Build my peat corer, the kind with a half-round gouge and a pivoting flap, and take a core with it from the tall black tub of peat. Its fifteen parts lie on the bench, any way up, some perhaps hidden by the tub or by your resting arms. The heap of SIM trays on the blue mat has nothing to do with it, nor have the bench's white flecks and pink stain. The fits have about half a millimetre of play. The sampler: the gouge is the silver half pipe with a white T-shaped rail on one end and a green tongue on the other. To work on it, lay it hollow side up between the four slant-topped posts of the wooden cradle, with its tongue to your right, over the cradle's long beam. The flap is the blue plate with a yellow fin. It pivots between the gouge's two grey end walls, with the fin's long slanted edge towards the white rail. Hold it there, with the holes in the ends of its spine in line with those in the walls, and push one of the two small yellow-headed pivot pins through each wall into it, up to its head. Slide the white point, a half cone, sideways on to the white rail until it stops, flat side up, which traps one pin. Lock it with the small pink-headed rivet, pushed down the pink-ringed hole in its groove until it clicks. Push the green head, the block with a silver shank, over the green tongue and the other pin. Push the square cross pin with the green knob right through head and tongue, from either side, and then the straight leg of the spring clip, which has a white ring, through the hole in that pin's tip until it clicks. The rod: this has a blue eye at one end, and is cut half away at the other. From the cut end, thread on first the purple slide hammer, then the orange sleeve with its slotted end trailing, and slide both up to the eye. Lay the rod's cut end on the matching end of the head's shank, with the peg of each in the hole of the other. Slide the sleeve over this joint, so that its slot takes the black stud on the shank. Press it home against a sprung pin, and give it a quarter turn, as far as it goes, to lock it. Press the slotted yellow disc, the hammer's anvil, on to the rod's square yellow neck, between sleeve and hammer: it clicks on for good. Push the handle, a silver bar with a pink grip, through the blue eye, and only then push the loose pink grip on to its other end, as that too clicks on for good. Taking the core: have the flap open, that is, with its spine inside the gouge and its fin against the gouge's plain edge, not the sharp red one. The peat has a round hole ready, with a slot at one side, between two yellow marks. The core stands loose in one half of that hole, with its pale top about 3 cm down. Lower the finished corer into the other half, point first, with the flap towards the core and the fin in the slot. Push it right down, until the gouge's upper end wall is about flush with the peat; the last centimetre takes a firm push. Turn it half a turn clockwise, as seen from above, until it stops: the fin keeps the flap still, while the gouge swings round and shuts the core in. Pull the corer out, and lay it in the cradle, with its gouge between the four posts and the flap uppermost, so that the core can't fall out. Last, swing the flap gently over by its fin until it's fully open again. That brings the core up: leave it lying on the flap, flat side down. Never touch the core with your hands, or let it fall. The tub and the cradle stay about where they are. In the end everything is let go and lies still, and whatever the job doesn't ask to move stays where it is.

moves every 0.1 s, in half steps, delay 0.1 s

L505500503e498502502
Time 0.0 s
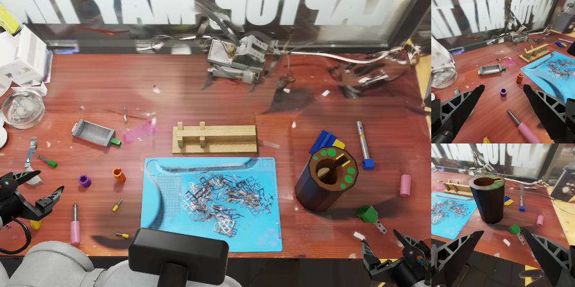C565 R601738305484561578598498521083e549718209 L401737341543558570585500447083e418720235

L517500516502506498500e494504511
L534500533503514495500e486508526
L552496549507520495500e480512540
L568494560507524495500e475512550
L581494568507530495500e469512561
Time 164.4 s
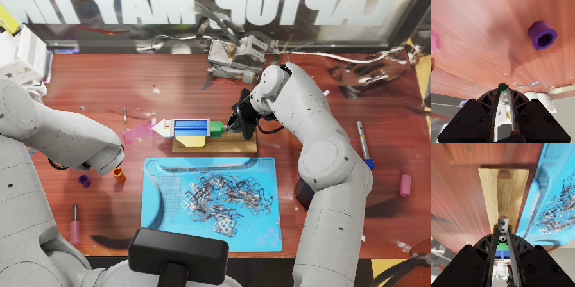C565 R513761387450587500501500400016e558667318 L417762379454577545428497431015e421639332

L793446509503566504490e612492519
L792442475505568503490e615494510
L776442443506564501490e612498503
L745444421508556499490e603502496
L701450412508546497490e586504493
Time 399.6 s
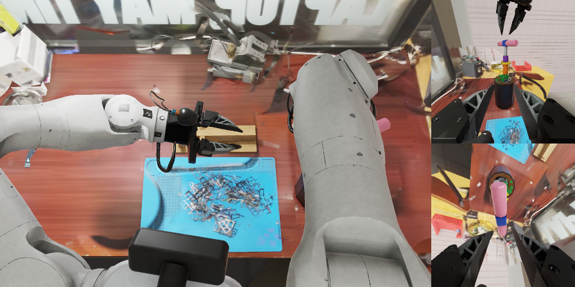C565 R579674345548584524462495593044e534589256 L520704353598517491491500400043e399648325

R600510492520486499500e556500467
R577518486514488502500e548502470
R543518487507492503500e532502483
R517512491e513502494
R503504495
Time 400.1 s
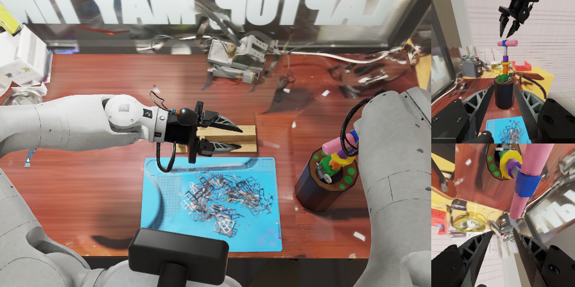C565 R598676344545580540452484586044e544589250 L520704353598517491491500400043e399648325

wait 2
R502504498
R502504498
R504502499e502500502
R513498504504500497500e506500501
R528494508505498493500e514502498
R540492508507498491500e522502497
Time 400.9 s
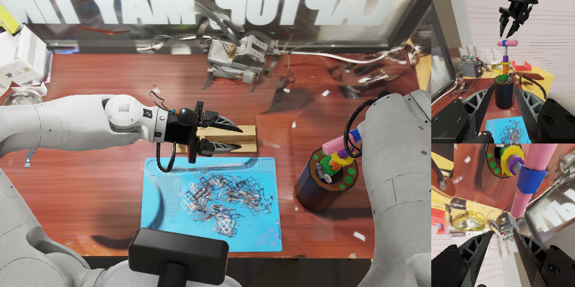C565 R601675345547578542451483586044e547589250 L520704353598517491491500400043e399648325

R551488512511498490500e530504495
R561486515512496488500e536506494
R569484516514494486500e540508494
R573486515514492484500e543510493
R575488515515490481500e547512493
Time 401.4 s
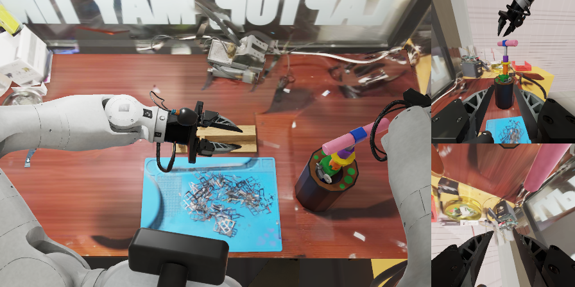C565 R617671349554566553444481580044e555591248 L520704353598517491491500400043e399648325

R573492515515488481500e551516492
R569498512513484482500e553520492
R563502512513482482500e555522491
R554510510513480480500e557526491
R540520510511474480500e557530491
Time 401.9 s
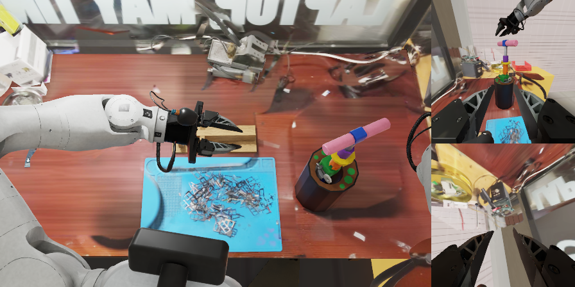C565 R633670353554547570427484567044e569596246 L520704353598517491491500400043e399648325

R526532508509470482500e557534491
R513538506507468483500e555536491
R496548503506466485500e553538492
R480556499506464487500e551542492
R465566493504462489500e549544492
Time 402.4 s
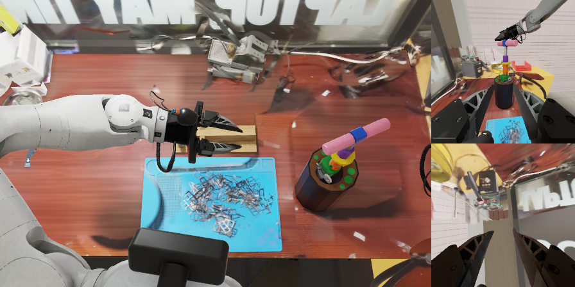C565 R632680356534534588408494538044e583605244 L520704353598517491491500400044e399648325

R449572488503458491500e545544493
R436574482501458494500e541544494
R429574473501458494500e537544492
R420572468501458496500e535544492
R419570462500460500500e531542493
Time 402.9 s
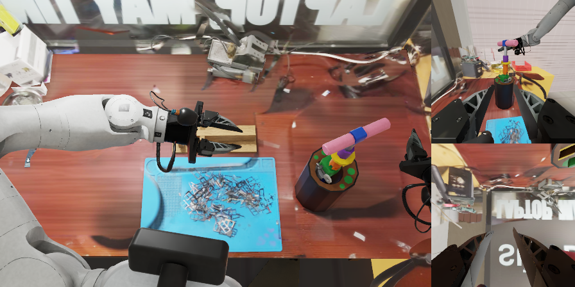C565 R613698351497530595400501497044e593616242 L520704353598517491491500400044e399648325

R419564458500462502500e526538496
R424556457502466500500e522536497
R428550457500470502500e520532497
R437542459500474502500e516528496
R450532467500478502500e512522498
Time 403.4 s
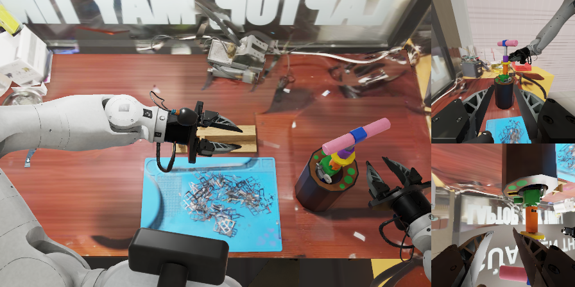C565 R592712340467530590406500466044e599625240 L520704353598517491491500400044e399648325

R466520475500484502500e508516499
R483512484500492500500e504510499
R495506495e502504500
hold
hold
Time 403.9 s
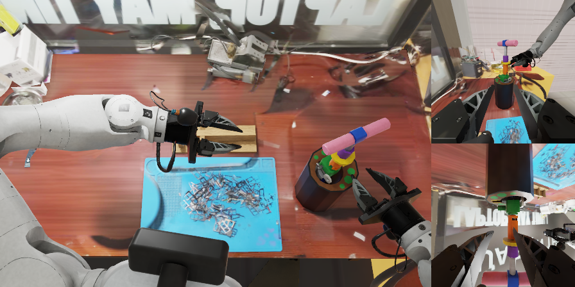C565 R587715336460529587409499459044e601629240 L520704353598517491491500400044e399648325

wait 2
R479508511502494502500e510520498
R440522534504486501500e524552498
R435520540504486501500e524558498
R465504524504494501500e512530500
R495498507
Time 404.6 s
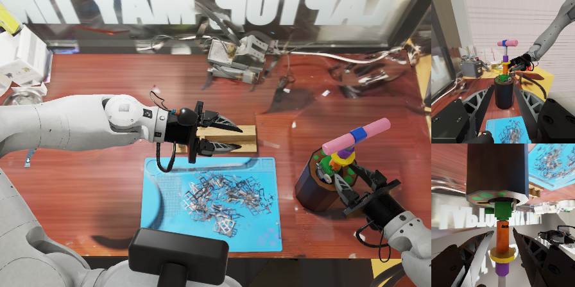C565 R577719342453527584412500452044e604636240 L520704353598517491491500400044e399648325

hold
hold
hold
R495504509e503508504
R486510525500500502500e509522507
R487510530e509528509
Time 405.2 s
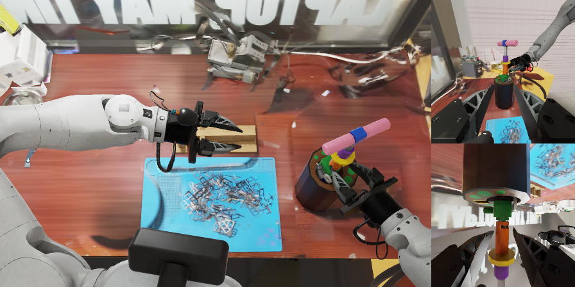C565 R575719344453526584412499452044e605637240 L520704353598517491491500400044e399648325

R495504517e505514503
R501500506
hold
hold
hold
R502500502498502500460
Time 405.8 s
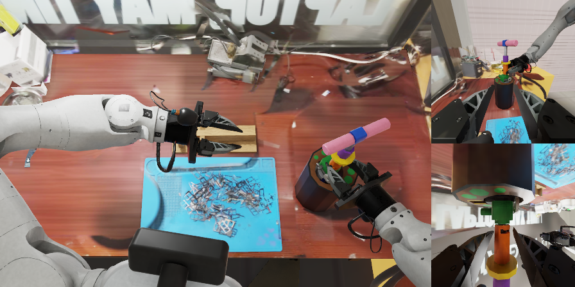C565 R574720346453526584413499452044e606640241 L520704353598517491491500400044e399648325

R502500500500502500460
R500498500500500500471
R500498500500500500475
R500498500500500500475
R500500500500500500475
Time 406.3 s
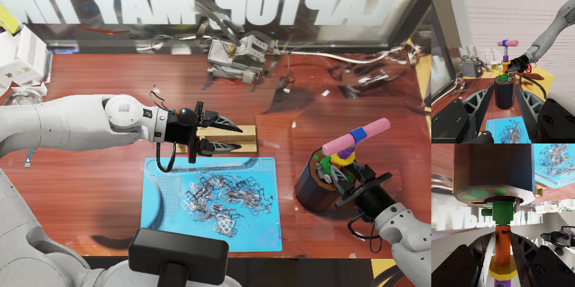C565 R575720346454527584412499452026e606640241 L520704353598517491491500400044e399648325

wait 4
R500496500
R500494500
R498490500
R498488500
R498490500
R498490502
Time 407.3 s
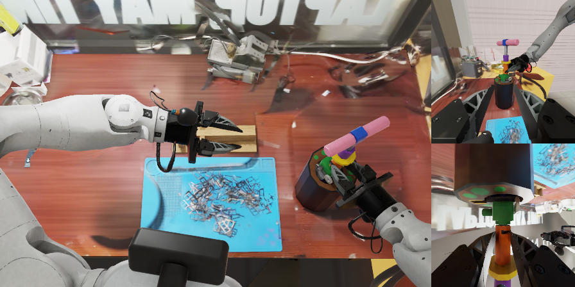C565 R575719346454527584412498452026e605639241 L520704353598517491491500400044e399648325

R498488502
R498486502
R498484502
R498486502
R498488502
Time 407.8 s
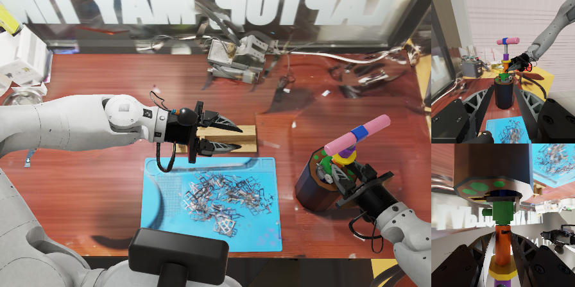C565 R574718346454527584412498452026e605637241 L520704353598517491491500400044e399648325

R498488502
R500486502
R500484502
R498488502
R499488504
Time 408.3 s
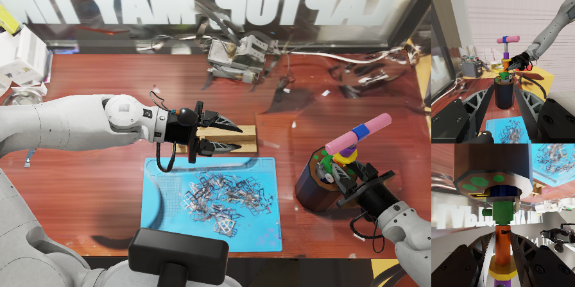C565 R574716346454528584412498452026e604635241 L520704353598517491491500400044e399648325

R501486504
R500484502
R498484502
R498488502e499502492
R498488502e499502492
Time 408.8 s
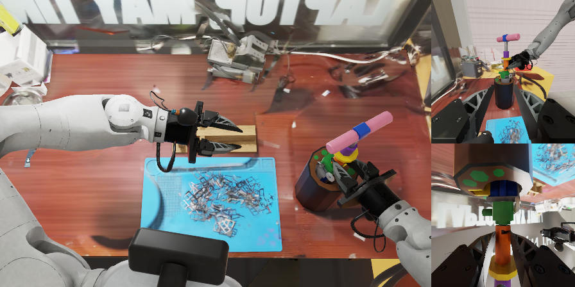C565 R574714346454528584412498452026e604634240 L520704353598517491491500400044e399648325

R499486504
R499486504
R498484502
R498486502
R498490502
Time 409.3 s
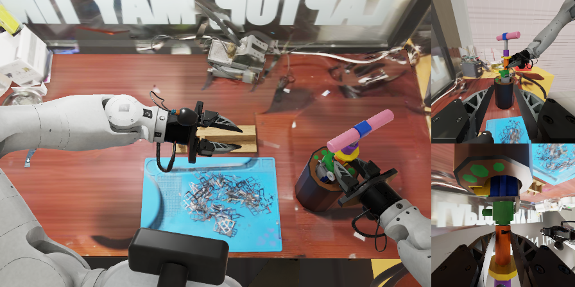C565 R574713346454528584412498452026e603633239 L520704353598517491491500400044e399648325

R500492502
R500494502
R498496502
R500496502
R500496502
hold
R500468502
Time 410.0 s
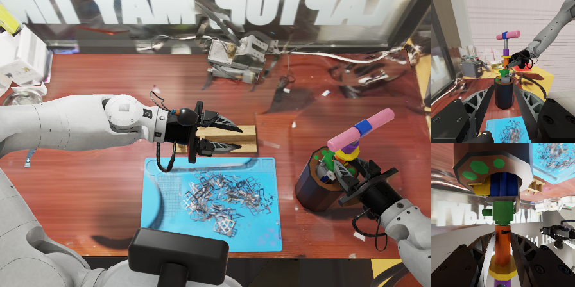C565 R574712346454527584412498452026e602632239 L520704353598517491491500400044e399648325

R502436502
R500424502
R500428500
R500428498
R500426500
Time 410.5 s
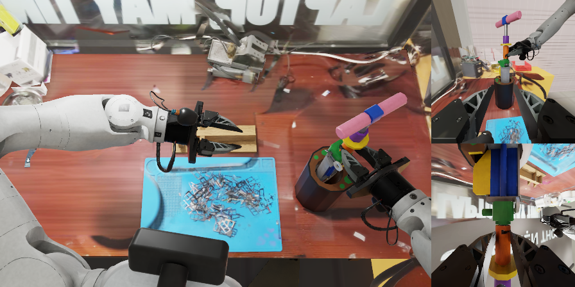C565 R575694346453526584412498452026e595621235 L520704353598517491491500400044e399648325

R500426500
R500424500
R502426500
R502426502
R502456502
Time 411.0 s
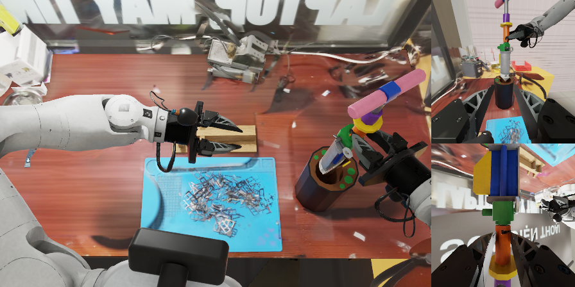C565 R574675346453527584412498452026e588614229 L520704353598517491491500400044e399648325

R504486501
R506502499
R506502499
R506502499
R506502499
R506502499
R504500501
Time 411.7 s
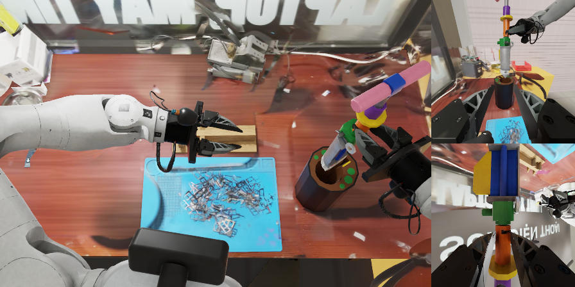C565 R574673346453527584412499452026e586612227 L520704353598517491491500400044e399648325

hold
hold
hold
R505498505500502500490e500498502
R519492517498510500490e495492507
R538486535494522501490e488482514
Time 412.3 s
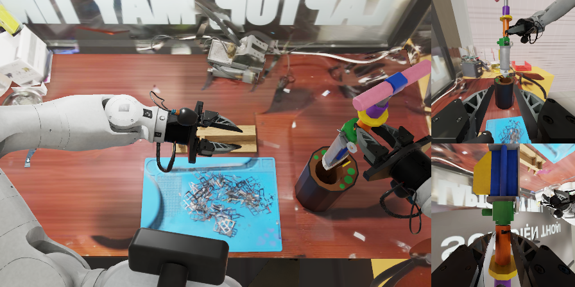C565 R576672348456527586411498455026e585611228 L520704353598517491491500400044e399648325

R550480549490530500490e481474521
R555478556486536498490e476468528
R556478560484540499490e469462537
R548482559482542499490e466460544
R535492555478540499490e464462552
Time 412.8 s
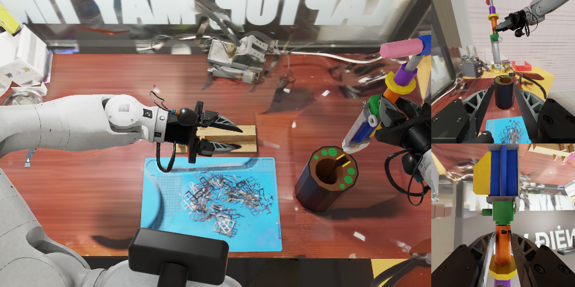C565 R591668362488539591401492491026e578603236 L520704353598517491491500400044e399648325

R514504548473538498490e460464557
R492518540467534499490e457466563
R466532530464528500490e456470566
R448544518461522498490e456476568
R430554505461516498490e456482566
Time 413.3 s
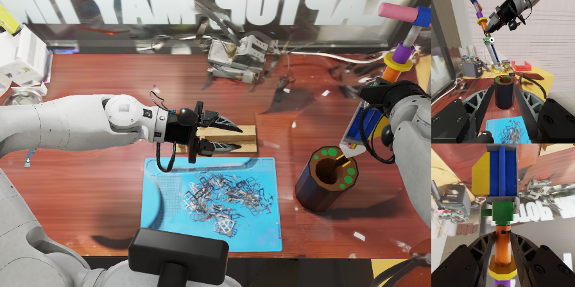C565 R588675370515566574403494525026e568596250 L520704353598517491491500400044e399648325

R420558492459512498490e457486561
R418558480459506498490e462492556
R421550476465502497490e467496548
R434542476471500496490e472498539
R450532479477498495490e478500530
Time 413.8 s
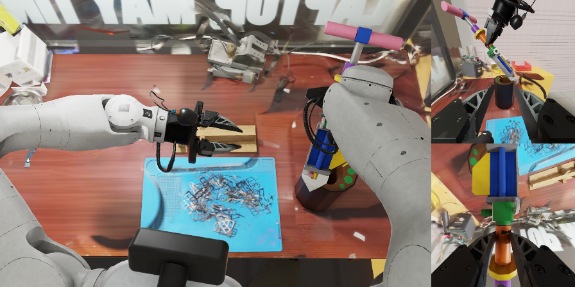C565 R568689364519587546405504532026e559593263 L520704353598517491491500400044e399648325

R474518488487498496490e489500518
R493504497e497500507
hold
R506500501
R506498501
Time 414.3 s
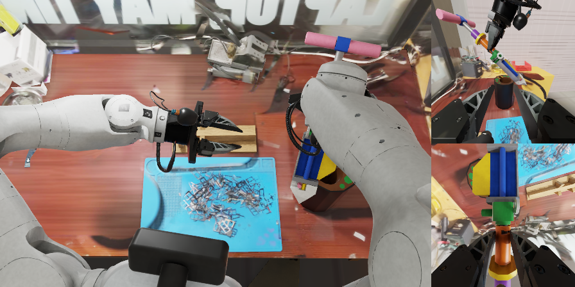C565 R564691362520589542405506531026e557593266 L520704353598517491491500400044e399648325

R506498501
R504498501
hold
R503502506e501502506
R501506520501506504490e501506522
R496512541503516508490e499512543
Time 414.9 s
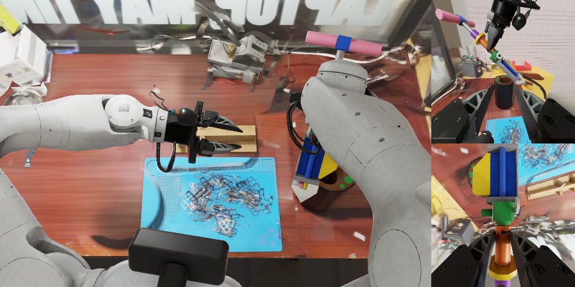C565 R564692364520589541406506533026e556594270 L520704353598517491491500400044e399648325

R492518564504524510490e496520563
R486532577504528514490e497532582
R479546584503532518490e496544592
R470564582499538520490e493556600
R457582577496542525490e492570604
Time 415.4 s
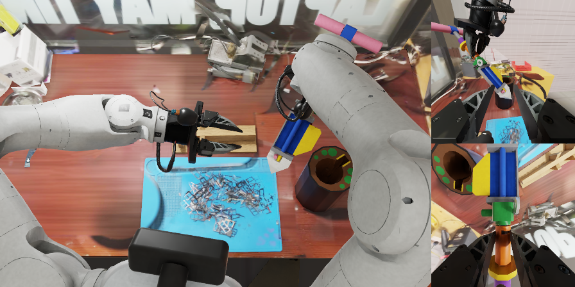C565 R561701383519591538420492559026e555604288 L520704353598517491491500400044e399648325

R444600567492546530490e490584603
R433614553487548532490e487598597
R420622535481548535490e485606587
R407626516478548538490e485612575
R399624502476546538490e483614561
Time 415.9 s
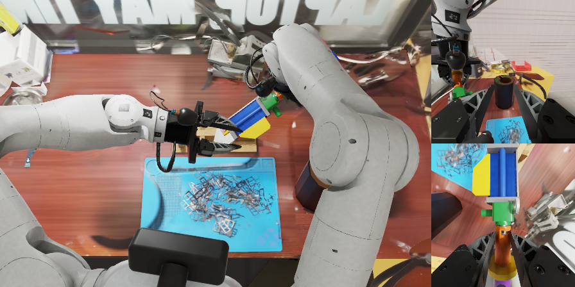C565 R543729394504598519459484590026e552627311 L520704353598517491491500400044e399648325

R397614488474542539490e481612547
R400600479473538537490e481604535
R407582476473534533490e484594525
R419564476476526530490e484580517
R439544483483518523490e489556508
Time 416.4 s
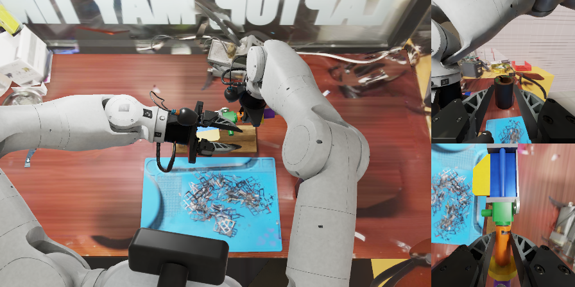C565 R519752389476597498494501600026e548650320 L520704353598517491491500400044e399648325

R466524489492512511490e494532503
R481508497497506507490e498510500
R490500498
R496502499
R496500499
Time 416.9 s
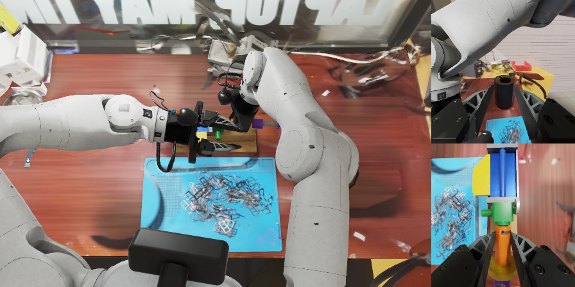C565 R515755388471596496500504600026e547656321 L520704353598517491491500400044e399648325

R496500499
R496500499
R496500499
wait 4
R498504498
R498506498
R498508500502500502490
R500508502
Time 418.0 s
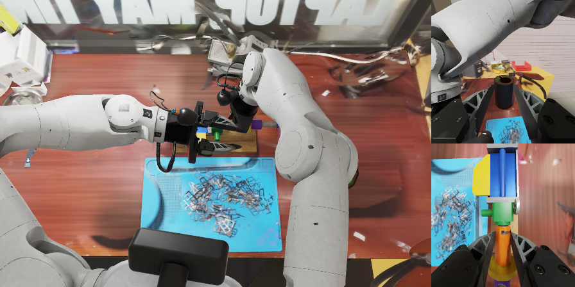C565 R514756387470595496499504600026e547657321 L520704353598517491491500400044e399648325

R502506500
R502508502502502502490
R502508502
R502508498
R500506500
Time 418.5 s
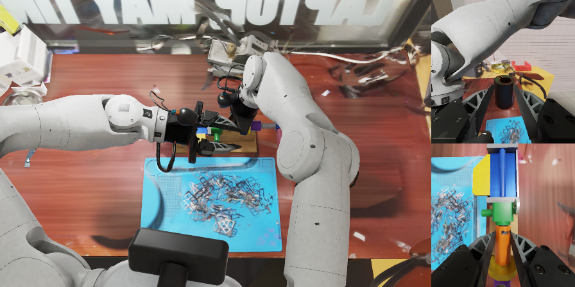C565 R514758387469595497500503600026e548657321 L520704353598517491491500400044e399648325

R500506500502500502490
R500506502
R502506502
R502508502502502502490
R500506502
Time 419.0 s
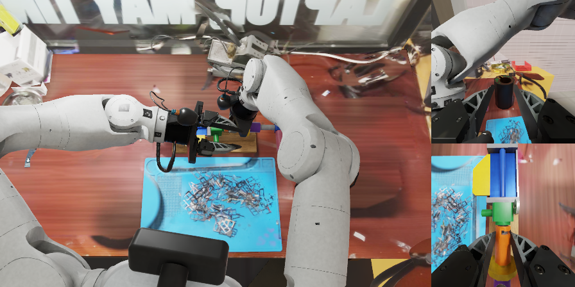C565 R514760387468595499500501600026e548658321 L520704353598517491491500400044e399648325

R502506500
R500506502
R500506502
R501506504
R501506504
